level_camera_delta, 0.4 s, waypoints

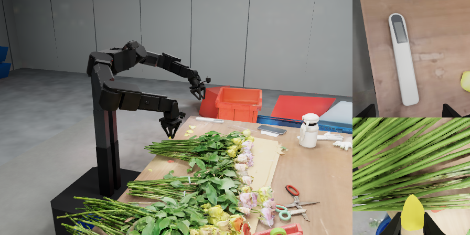R -27 681 1592, 4 100 3, 74 -1 -67, 20. L 165 641 2129, 36 85 -38, -49 -17 -85, 59. Camera 788, 0 34 94, 100 0 0

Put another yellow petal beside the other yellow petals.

R577501640506507494498 L500500500500500500501
